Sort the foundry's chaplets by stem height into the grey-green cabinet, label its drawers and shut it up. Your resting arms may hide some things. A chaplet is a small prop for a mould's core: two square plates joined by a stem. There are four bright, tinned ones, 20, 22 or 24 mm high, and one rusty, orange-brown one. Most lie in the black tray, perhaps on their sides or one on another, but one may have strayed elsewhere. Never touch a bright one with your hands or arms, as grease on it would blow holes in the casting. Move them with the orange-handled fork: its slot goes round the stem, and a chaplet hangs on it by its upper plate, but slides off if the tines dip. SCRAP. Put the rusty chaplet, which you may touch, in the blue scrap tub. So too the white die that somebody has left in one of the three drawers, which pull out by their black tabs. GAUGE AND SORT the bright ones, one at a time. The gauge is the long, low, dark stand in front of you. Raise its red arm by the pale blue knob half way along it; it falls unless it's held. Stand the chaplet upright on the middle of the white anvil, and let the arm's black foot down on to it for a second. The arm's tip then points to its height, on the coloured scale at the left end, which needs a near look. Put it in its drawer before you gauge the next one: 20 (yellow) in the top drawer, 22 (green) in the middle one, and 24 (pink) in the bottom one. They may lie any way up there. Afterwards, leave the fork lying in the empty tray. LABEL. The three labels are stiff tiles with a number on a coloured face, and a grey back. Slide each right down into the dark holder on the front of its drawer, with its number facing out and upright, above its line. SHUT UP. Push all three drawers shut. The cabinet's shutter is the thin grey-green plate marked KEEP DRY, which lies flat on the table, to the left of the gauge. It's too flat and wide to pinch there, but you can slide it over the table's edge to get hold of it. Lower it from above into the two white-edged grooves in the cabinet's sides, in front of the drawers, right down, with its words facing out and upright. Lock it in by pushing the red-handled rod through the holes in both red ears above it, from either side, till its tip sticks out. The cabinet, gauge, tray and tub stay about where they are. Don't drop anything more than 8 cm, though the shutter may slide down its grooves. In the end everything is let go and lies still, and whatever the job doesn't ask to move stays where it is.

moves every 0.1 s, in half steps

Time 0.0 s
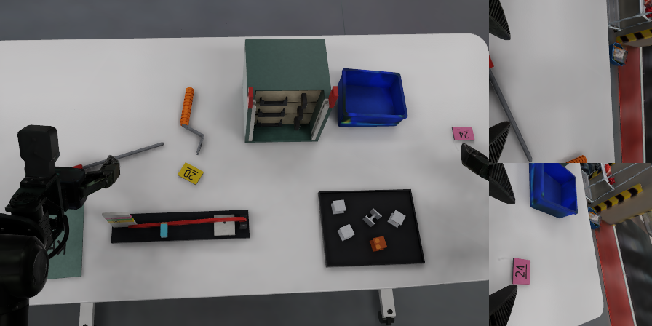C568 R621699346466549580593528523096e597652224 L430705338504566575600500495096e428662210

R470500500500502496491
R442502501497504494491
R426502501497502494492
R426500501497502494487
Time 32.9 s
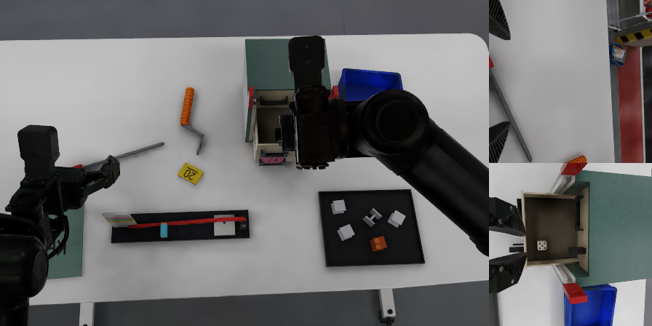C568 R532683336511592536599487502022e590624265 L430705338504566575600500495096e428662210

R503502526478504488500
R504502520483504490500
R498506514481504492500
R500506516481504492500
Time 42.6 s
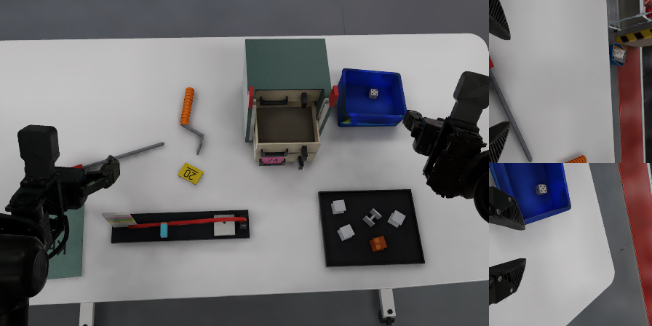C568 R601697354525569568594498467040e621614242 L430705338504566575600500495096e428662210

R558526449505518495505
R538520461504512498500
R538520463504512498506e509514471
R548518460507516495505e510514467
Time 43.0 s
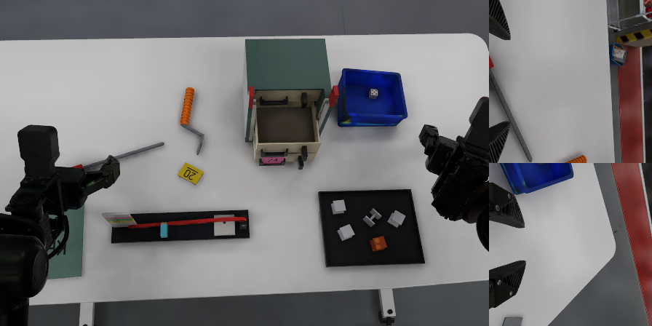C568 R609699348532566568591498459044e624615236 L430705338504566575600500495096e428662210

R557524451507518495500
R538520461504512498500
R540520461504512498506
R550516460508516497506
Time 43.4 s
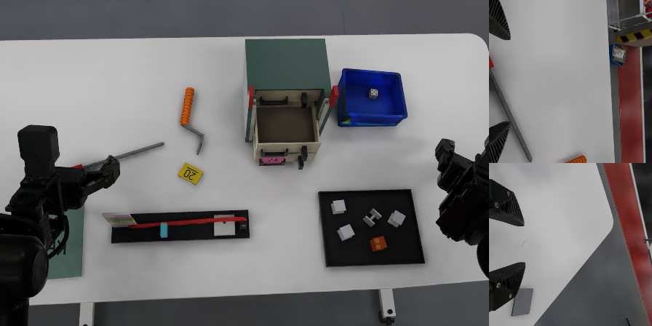C568 R619702341541561567586499449048e625617231 L430705338504566575600500495096e428662210

R557524451505518495500
R540520463504512498500
R535516470504510498506
R533512474504510498505
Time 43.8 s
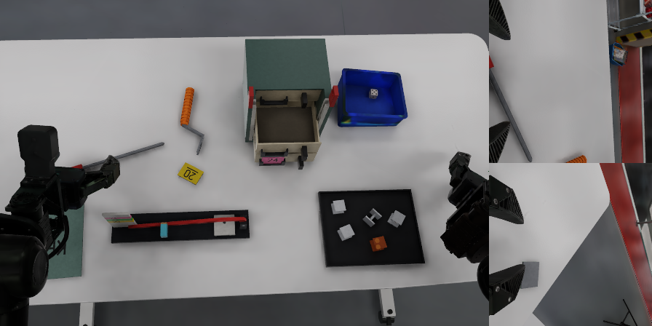C568 R628705333550557565580500439055e626618228 L430705338504566575600500495096e428662210

R531514472504510498500
R525510477504508498500
R520510480502506498500
R514508486500506498500
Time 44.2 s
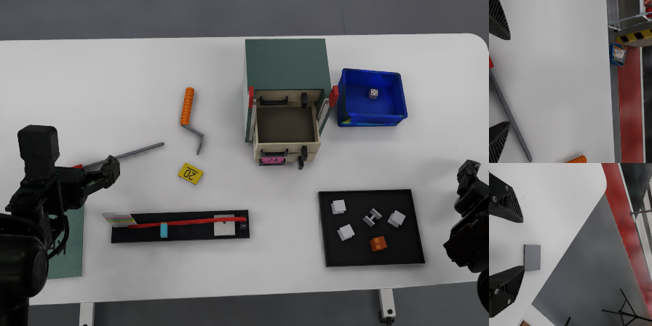C568 R633707329554555564576500435057e626619227 L430705338504566575600500495096e428662210

R513508488
R511506489502504500500
R513506488
R513508488500504498500
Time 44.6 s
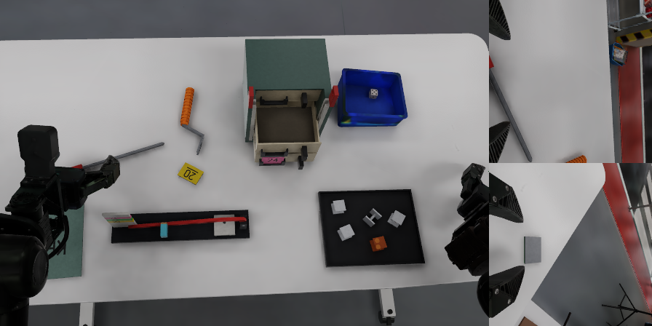C568 R636707328556554563574501433057e626620226 L430705338504566575600500495096e428662210

R509506491
R501504494
R500502496
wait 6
R514512512 L529500490496508500491
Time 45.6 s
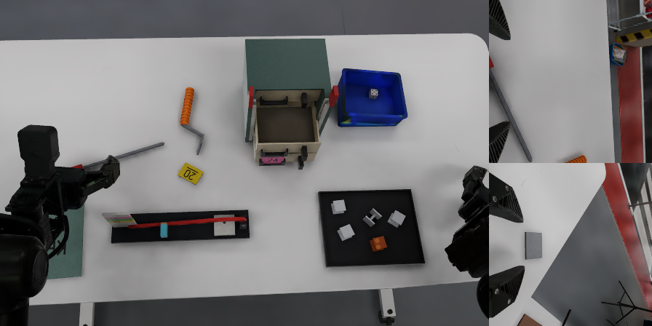C568 R637708327557554562574500432057e625620226 L431705337504567574600500494095e427662210

R527524525502502500500 L558500481490516503491
R534528532 L574496479490520503492
R523516523 L551494488494514503500
R516510518 L549496486494514503490
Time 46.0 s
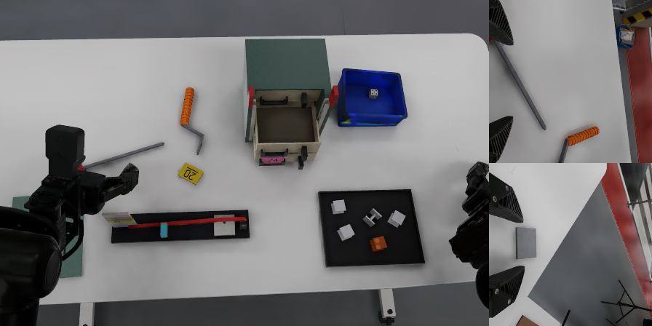C568 R642713331558553562573500432057e623624229 L442705333511572569599501483086e427662212

R514512518 L560498481492516503491e482492518
R514514518 L574496479490520503492e483492524
R510508513 L545496487494514503500
R503504508500502500476 L549494488494514503489
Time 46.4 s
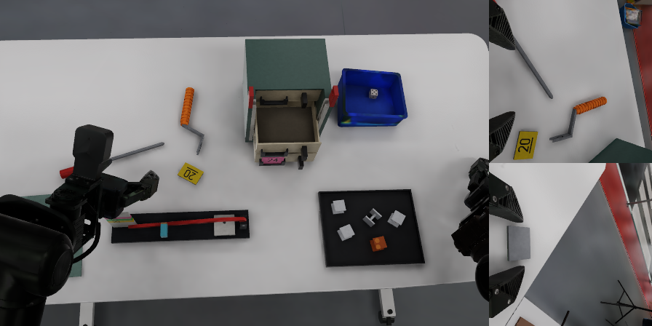C568 R645715334558553562573500432057e621625230 L453705330516575564596501474078e425661215

R498504502498502500476 L560500481490516503490
R496504500498500502481 L576496479490520503492
R494508499498498502491 L553494488494514501500
R494508499498498502491 L553494488494514501490e495492527
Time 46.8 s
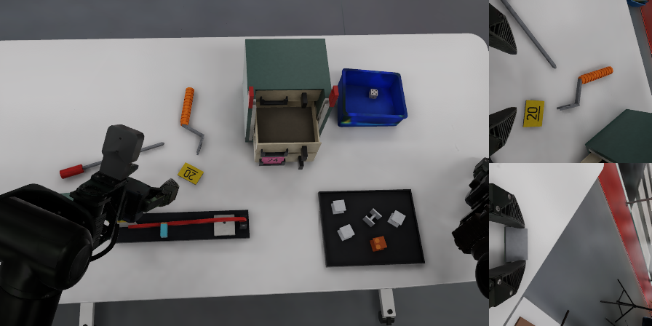C568 R645714334558552562572501431043e621625231 L464705326521579557593501463068e426660220

R496506498498500500491 L562498480492516503490e500490534
R496508497 L568498478491520505492
R496506497 L547498486492514503500
R496506497 L524496497
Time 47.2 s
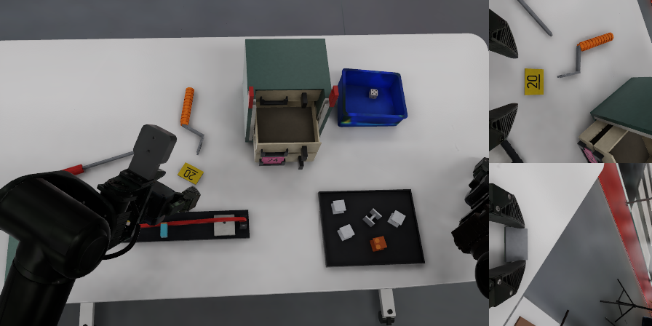C568 R645714335559552562572500431043e621625231 L476704322526583549588500453059e427659227

R496506497
R496484497
R496466497
R502452504
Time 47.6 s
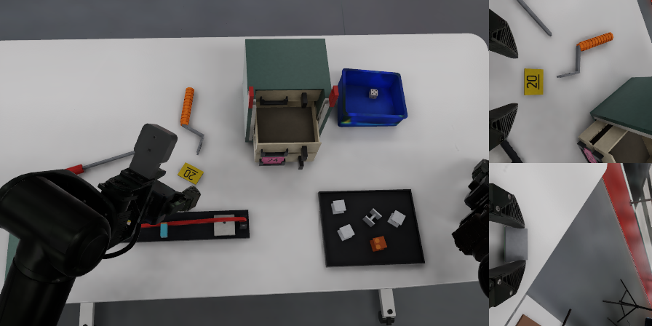C568 R643713333558554561573499431043e622624230 L476704322526583549588501453059e427658227

R507460509
R507466509 Le482494502
R507468505 Le478492505
R509464507 L491502505
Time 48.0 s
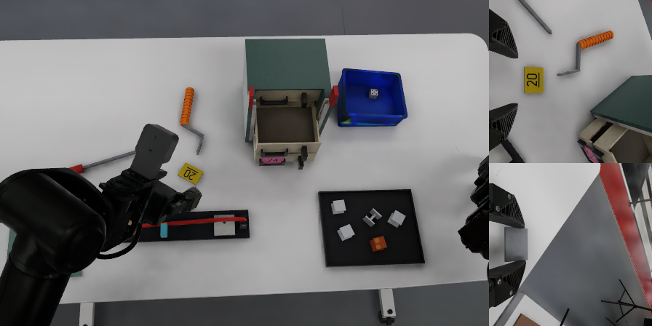C568 R644707333558554561573499432043e625620229 L476704322526583549588500453059e425658228

R507468507 L496500502
R505470507
R507472507
R507472509 Le476490505
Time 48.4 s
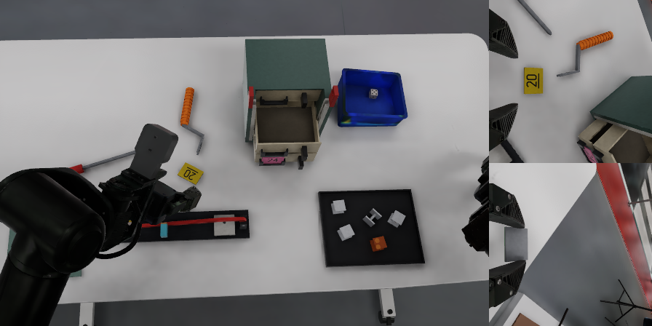C568 R643704333558554561573499432043e626618228 L476704322526583549588500453059e425657228

R507472507 Le472488505
R507478507 L494502501
R507484507
R507486507
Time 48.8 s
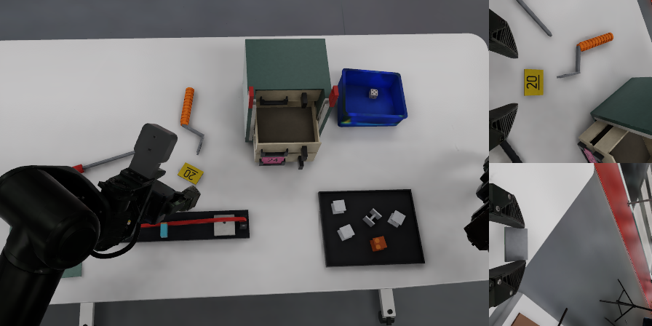C568 R644703333558554561573499432043e626617228 L476704322526583549588501453059e422656229

R507486507
R507486507
R507486507
R505490505
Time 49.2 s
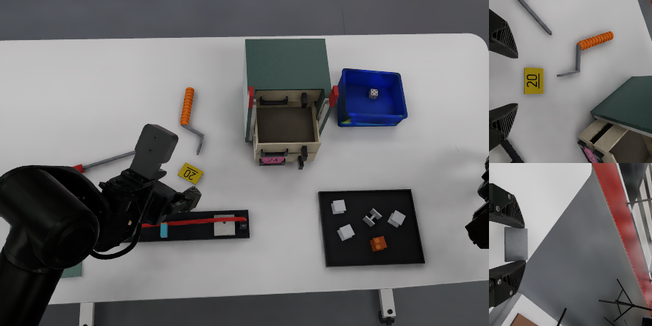C568 R644702334558554561573500431043e627617228 L476704322526583549588500453059e422656229

R502494502
R502496502
hold
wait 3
R496502497500506514490 L506526515
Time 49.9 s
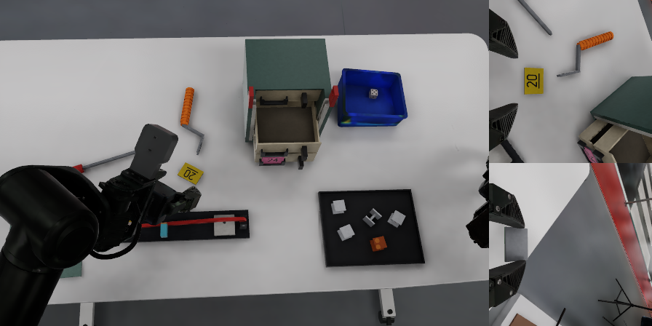C568 R644701334558553561573500431043e627617228 L476704322526583549588500453059e422656229

R489504493499512526490 L514550529
R490498497500508520490 L510546519
R488500497501510522490 L510536513
R485504494500514530490 L508532517e492490517
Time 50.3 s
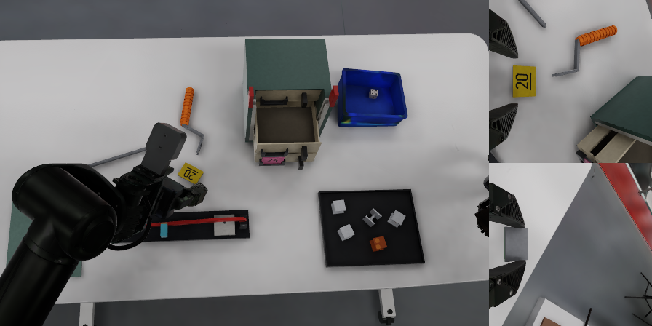C568 R642702333552565556564514424043e628614227 L479713327526583549588500453059e422655231

R483500496500516532490 L505522507498500500475e490490513
R485500494500516532490 L496508502498500502475
R483502494500514534490 L498502500500500500480
R485502494500514534490 L500506496500500500491
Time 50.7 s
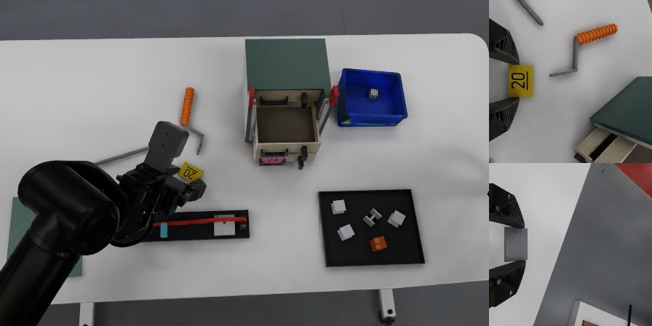C568 R639703331540577550549528418043e629611226 L479714329526583550588500453043e420653233

R485502494500516532490 L499506494498500500491
R483502494500516532490 L499506494498500502491
R483502494500516534490 L499478494e491492509
R487502492498516532490 L499450494e492488515
